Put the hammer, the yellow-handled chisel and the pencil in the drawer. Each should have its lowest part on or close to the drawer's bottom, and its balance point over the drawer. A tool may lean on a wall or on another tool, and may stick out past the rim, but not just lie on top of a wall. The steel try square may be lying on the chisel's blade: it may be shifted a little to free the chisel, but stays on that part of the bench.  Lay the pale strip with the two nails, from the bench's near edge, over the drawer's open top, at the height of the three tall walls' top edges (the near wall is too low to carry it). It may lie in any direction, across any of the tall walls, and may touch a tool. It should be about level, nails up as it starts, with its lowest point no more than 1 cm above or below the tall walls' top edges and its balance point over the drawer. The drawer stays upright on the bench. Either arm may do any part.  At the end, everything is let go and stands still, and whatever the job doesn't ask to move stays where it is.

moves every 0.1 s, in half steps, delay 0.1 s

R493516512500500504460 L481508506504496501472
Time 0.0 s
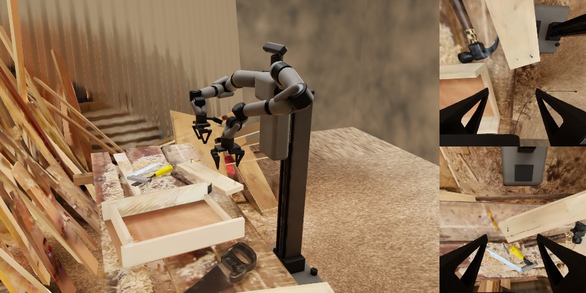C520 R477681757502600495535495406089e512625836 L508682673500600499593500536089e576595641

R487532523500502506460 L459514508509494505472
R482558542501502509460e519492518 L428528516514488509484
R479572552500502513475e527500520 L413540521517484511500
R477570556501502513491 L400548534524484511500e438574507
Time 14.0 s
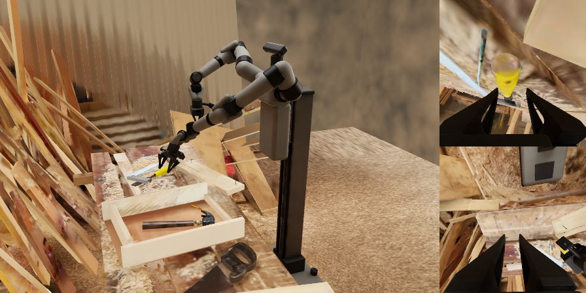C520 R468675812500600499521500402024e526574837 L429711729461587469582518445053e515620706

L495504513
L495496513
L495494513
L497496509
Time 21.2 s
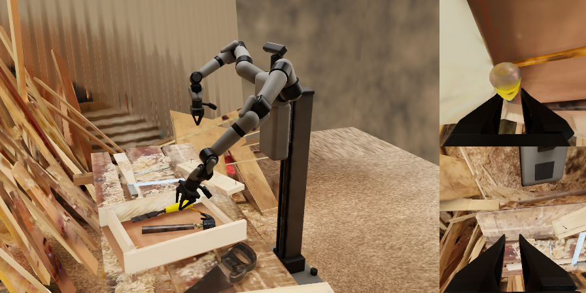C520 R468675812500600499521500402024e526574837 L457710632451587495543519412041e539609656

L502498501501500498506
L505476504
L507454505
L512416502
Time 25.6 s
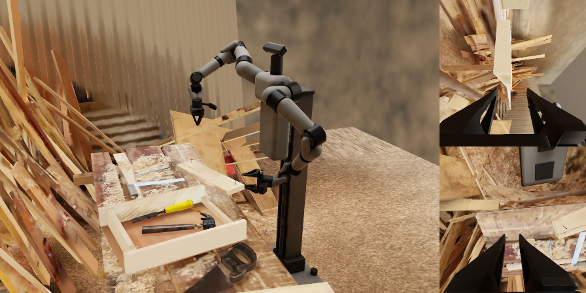C520 R468675812500600499521500402024e526574837 L525710700400499507501400502055e596639651

L511508510505498498500
L511500510
L504498501
hold
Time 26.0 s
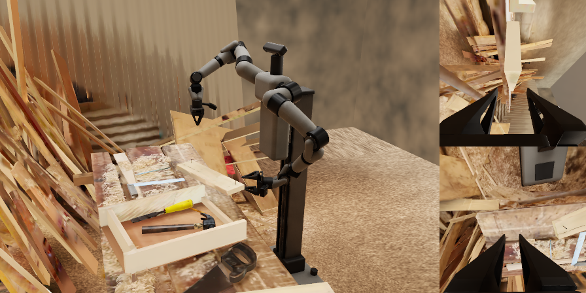C520 R468675812500600499521500402024e526574837 L526713701400500505500400500055e599641653

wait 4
R502500477499498502526
R502500454499496504526
R501500415496494505515
R500500391495494509500
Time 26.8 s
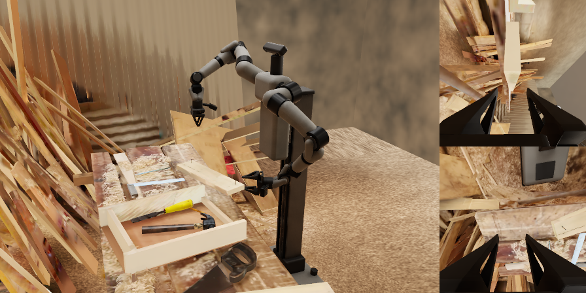C520 R468675808498600501522501402048e525575838 L526713700400500505500400500055e599641653

R502500367492492510500
R500496361494492511500
R501498358492492510500
R500496355491490512500
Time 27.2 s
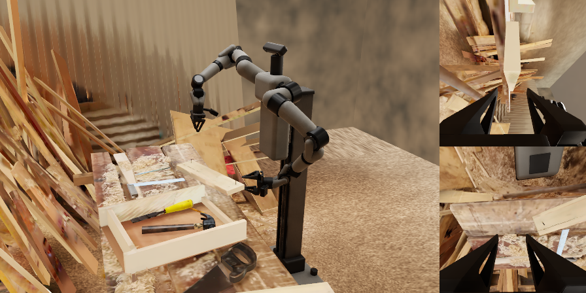C520 R468676785492600498526500403049e521582838 L526712701400500505500400500055e599641653

R502496356491490512500
R501494353491490512500
R503494354491490512500
R505494353490490511500
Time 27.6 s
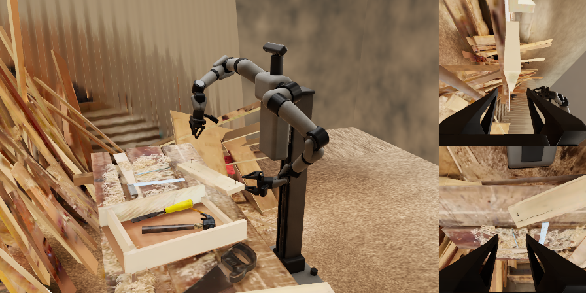C520 R467676758483598494531500405049e511597835 L526712701400500505500400500055e599641653

R507496353490490509500e439582435
R507498355492490510500e440576420
R498494356493492512500
R498494354491492514500
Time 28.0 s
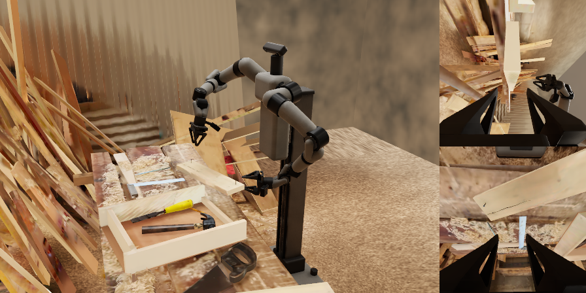C520 R468676731478597489536498407049e499614822 L526712701400500505500400500055e599641653

R508504358492492510500
R510508359495492509500
R510510359495492509500e472532381
R510510357492492510500e479518379
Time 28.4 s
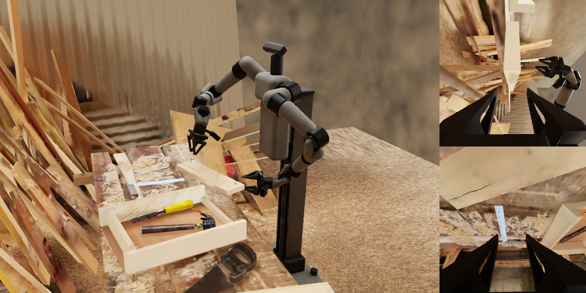C520 R468679705472595485540497409049e492627802 L526712701400500505500400500055e599641653

R508510358492492510500
R510512357493494508500
R517518361493492508500
R520518365493492506500
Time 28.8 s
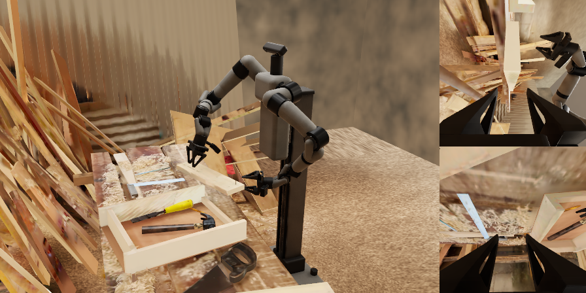C520 R468683679466592481543498410049e490631778 L526712701400500505500400500055e599641653

R519518385496494505500
R518514400496494505500
R516508427497494503500
R513504447
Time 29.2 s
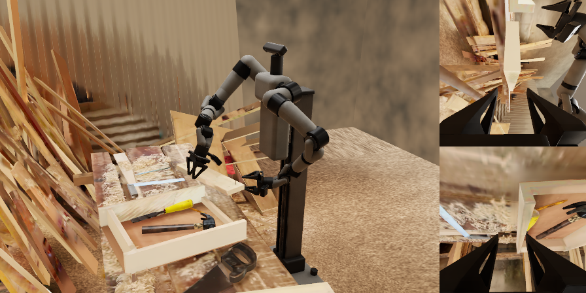C520 R469687659463590478546498411049e494632759 L526712701400500505500400500055e599641653

R509500471
R506498485
R502498494
hold
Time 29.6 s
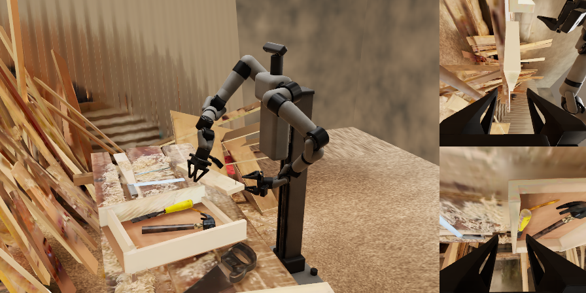C520 R471688654463590478547497412049e496631754 L526712701400500505500400500055e599641653

hold
R501500496
hold
hold
hold
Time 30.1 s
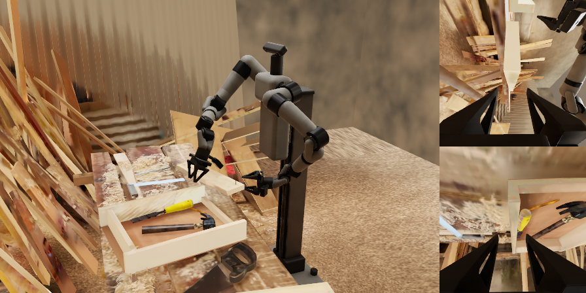C520 R471688654463590477547497412049e496631753 L526712701400500505500400500055e599641653

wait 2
R493516495
R486534491
R483548489
R483548487
R486536486
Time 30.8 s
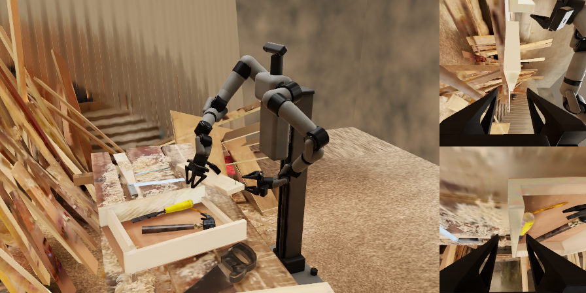C520 R468696652463590478547498412049e497631750 L526712701400500505500400500055e599641653

R490526486
R495512490
R500502494
R501496498
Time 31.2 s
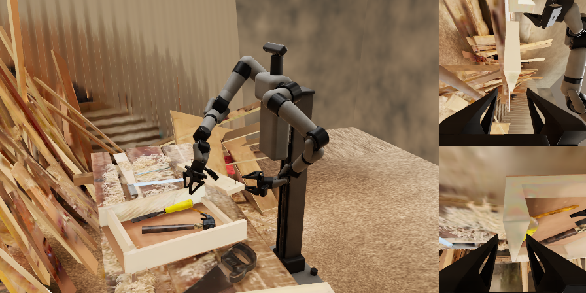C520 R466701651463590478547498412049e499631746 L526712701400500505500400500055e599641653

hold
hold
R497500501499500502460
R498498499497500501460
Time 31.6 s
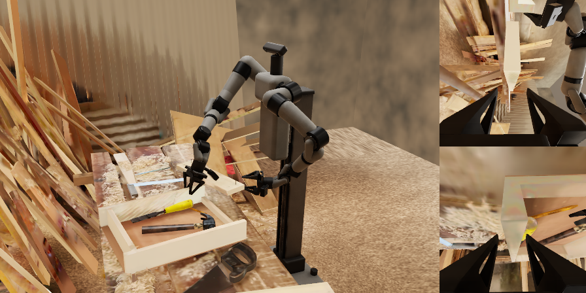C520 R466701650463590477548497412036e500631746 L526712701400500505500400500055e599641653

R501498498497500501465
R500500500500500500483
R498500499500500500483
R500500500500500500483
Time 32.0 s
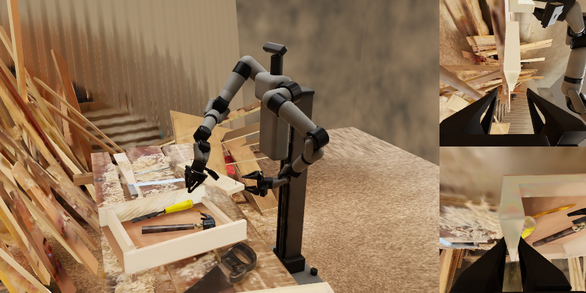C520 R466700650463590477548497412018e499631746 L526712701400500505500400500055e599641653

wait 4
R501500509500504500490
R504500518500508500490
R503500527500510500490
R502502530501510498490
R499502532501510498490
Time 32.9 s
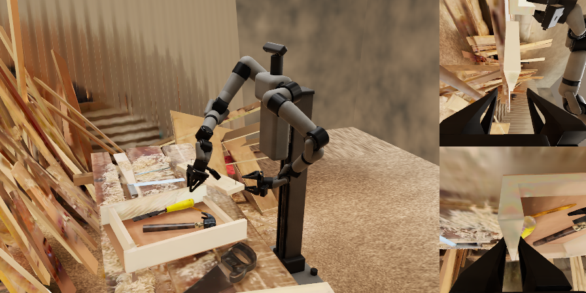C520 R468700653462590477545497411018e499633750 L526712701400500505500400500055e599641653

R499502532500512500490
R496502522502508501490
R493502514
R492502510
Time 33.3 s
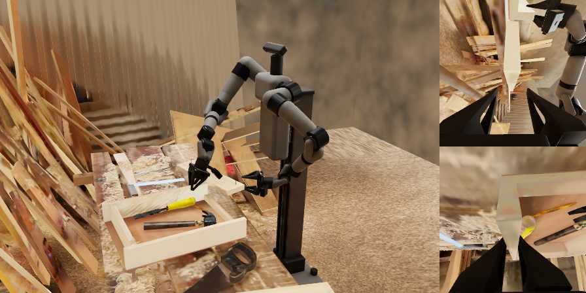C520 R469700656461589478542496409019e498636754 L526712701400500505500400500055e599641653

R492502510
R492502510
R493502508
R493502508
R493500506
R493500506
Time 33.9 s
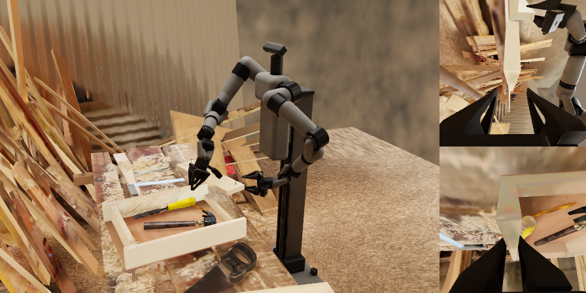C520 R469700656461590478542496409019e498636755 L526712701400500505500400500055e599641653

R494500504
R494500504
R494500504
R494500504
R495500502
R495500502
R495500502
R495500502
R497500501
hold
R497500501
R497500501
R497500501
hold
R497500501500502500530
R497500501500502500530
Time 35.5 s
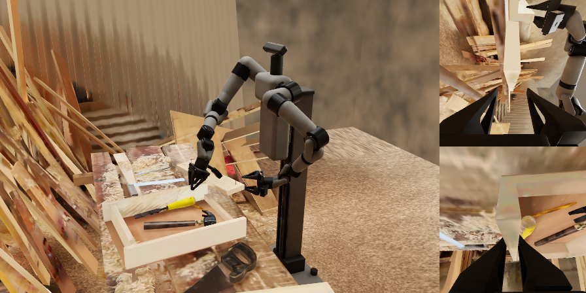C520 R469700657462590479541496409020e498636755 L526712701400500505500400500055e599641653

R500502500500500500526
R517502489498494499507
R517500487498494499500
R514500490
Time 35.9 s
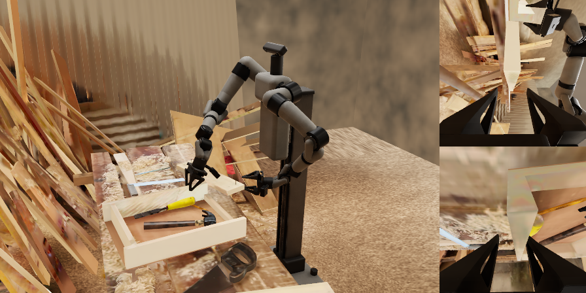C520 R466700658460590481538498408047e497636755 L526712701400500505500400500055e599641653

R508500495
R515478499
R522458504
R518446520
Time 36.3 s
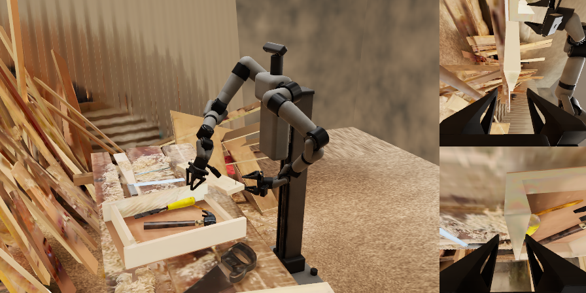C520 R469698658461590480540497409047e497636757 L526712701400500505500400500055e599641653

R501448537
R468472563502504505500
R448488572502504507500
R422500595501506509500
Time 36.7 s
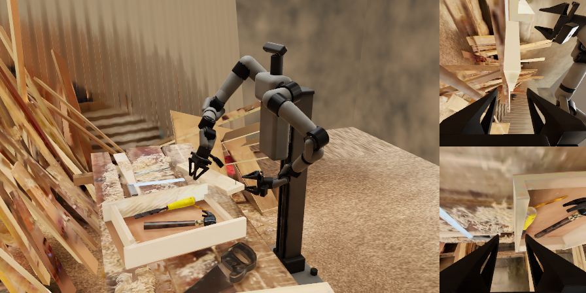C520 R469689664459589479542497409047e494634765 L526712701400500505500400500055e599641653

R410500605498504510500
R402510609501504509500
R398518609501504509500
R402526598500504506500
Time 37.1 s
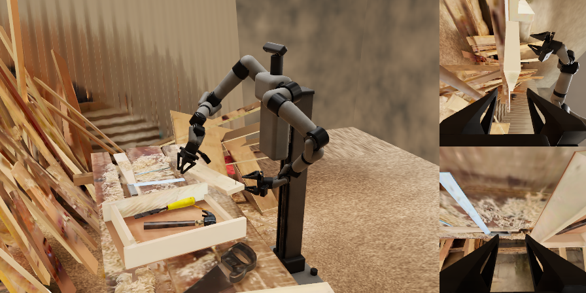C520 R452691683454586479540499408047e490631780 L526712701400500505500400500055e599641653

R406532593
R416536578
R426534567
R450524543
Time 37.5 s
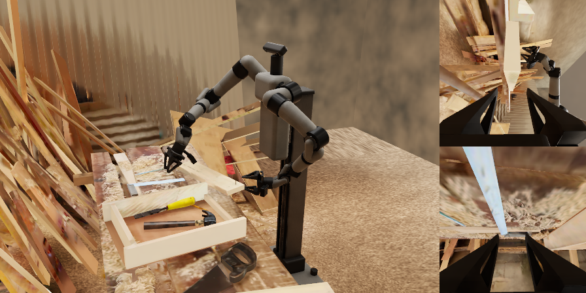C520 R434698700452585479539499408047e490629789 L526712701400500505500400500055e599641653

R465516532e502508507
R481508516e502510505
R492506510
R500506506
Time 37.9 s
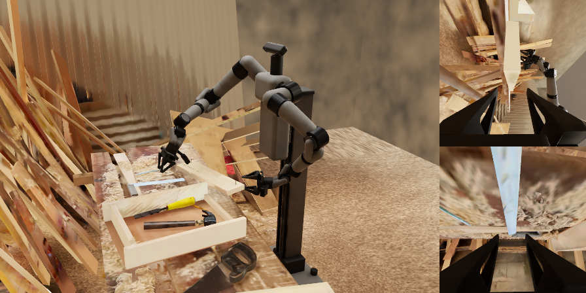C520 R429699703451585479539499408047e490630790 L526712701400500505500400500055e599641653

R498502506
R499502504
R499502504
R499502504
R500502504
R500502504
hold
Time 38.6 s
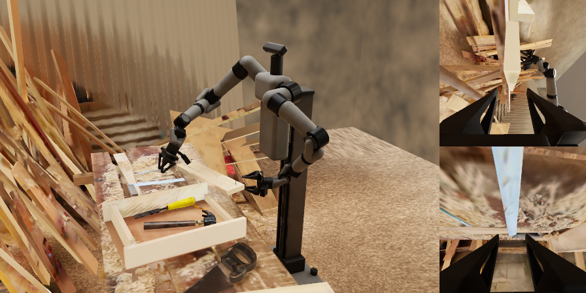C520 R429699704451585479539500408047e490630790 L526712701400500505500400500055e599641653

hold
hold
R484508492499498504500
R465516485498498506500
R452524480498500506500
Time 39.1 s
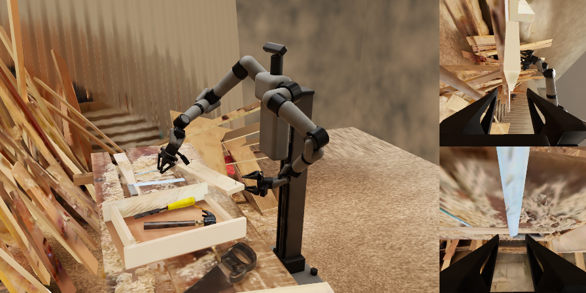C520 R427701705450584480539501408047e490630788 L526712701400500505500400500055e599641653

R453518466495498507500
R462520465496498505500
R470520472
R479518475
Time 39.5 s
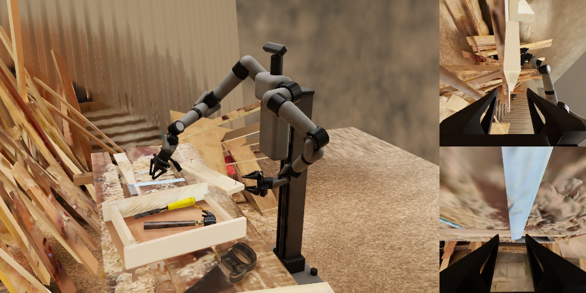C520 R418707702448583479539501408047e490632779 L526712701400500505500400500055e599641653

R482516479
R484514479
R484512481
R489514483
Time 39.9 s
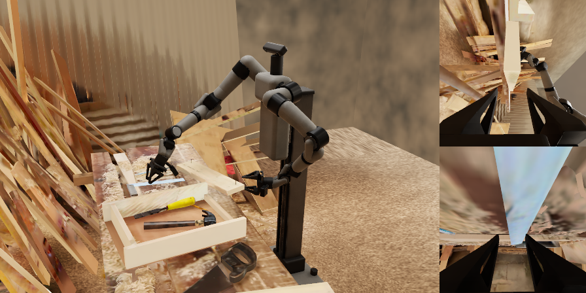C520 R414711700448582478539501408047e490632771 L526712701400500505500400500055e599641653

R494518487
R500500500
R500500500
R505508504
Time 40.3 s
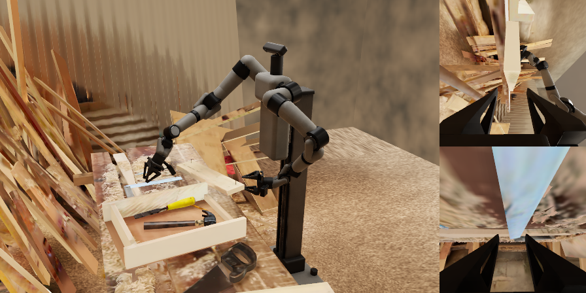C520 R411709699447581477540500408047e490631768 L526712701400500505500400500055e599641653

R510500497
R505492491e501502509
hold
hold
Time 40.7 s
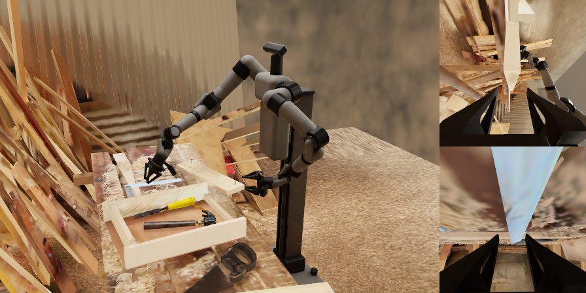C520 R413710699448582477540500408047e490631768 L526712701400500505500400500055e599641653

hold
R499496497
R499496497
hold
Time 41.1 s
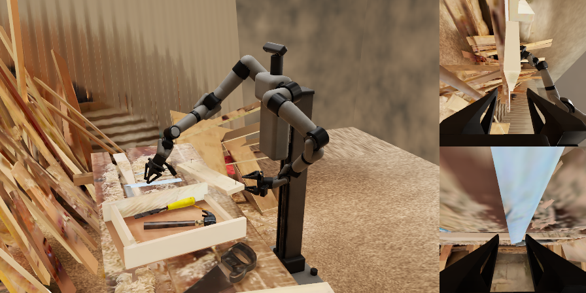C520 R413710699448582477540500408047e490631768 L526712701400500505500400500055e599641653

hold
hold
R502494501499500502506
R503490499499498502506
R507494492
